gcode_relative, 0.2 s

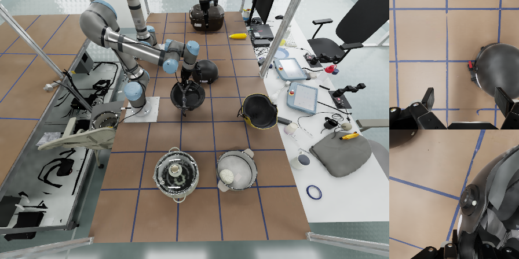R 331 -265 164, -27 4 -96, 27 -96 -11, 24. L 521 187 344, 16 -1 -99, 1 -100 1, 87. Camera 417 -1118 993, -1 49 -87, 100 -1 -1

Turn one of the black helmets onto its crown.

T1 G91 G1 X-2.9 Y-2.9 Z-13.5 A-4.9 B0.1 C0.3 S0.5
